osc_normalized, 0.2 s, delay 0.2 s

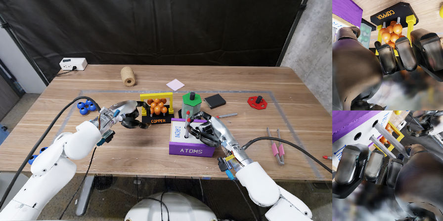R 414 -48 152, 32 93 -18, -94 33 2, 8, tips -17 -151 236, -17 -170 237, -3 -138 146, 20 -138 142, 36 -148 131. L 468 102 115, 16 -64 -75, 99 9 14, 38, tips -32 143 230, -32 189 231, -6 148 137, 11 154 131, 27 162 117. Camera 30 23 631, 68 1 -73, 1 -100 -1

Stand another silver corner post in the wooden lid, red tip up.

[0.002, 0.004, -0.018, 0.000, 0.000, 0.000, 1.00, 0.000, 0.000, 0.000, 0.000, 0.000, 0.000, 0.000, 0.000, 0.000, 0.000, 0.000, 0.000, 0.000, 0.000, 0.000, 0.000, 0.000, 0.000, 0.000, 0.000, 0.000, 0.16, 0.000, 0.000, 0.000, 0.000, 0.000, 0.000, 0.000, 0.000, 0.000, 0.000, 0.000, 0.000, 0.000, 0.000, 0.000]
